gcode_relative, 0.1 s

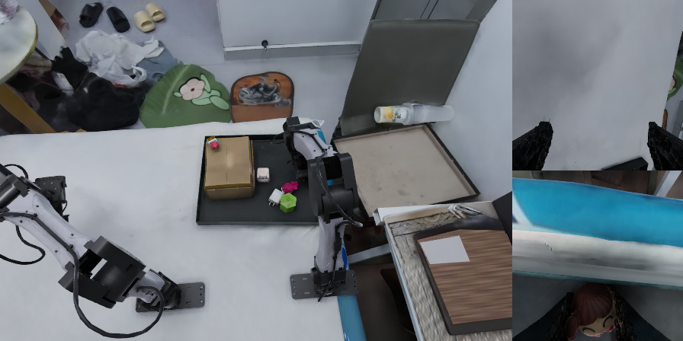R 364 -234 28, -2 -28 -96, -100 -3 3, 34. L 238 476 227, 40 18 -90, 91 4 42, 78. Camera -111 -38 959, 48 -2 -88, -8 -100 -2

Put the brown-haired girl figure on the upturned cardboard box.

T1 G91 G1 X-1.5 Y-0.3 Z17.8 A0.0 B0.0 C0.0 S29.1
T2 G91 G1 X0.0 Y0.0 Z0.0 A0.0 B0.0 C0.0 S77.9
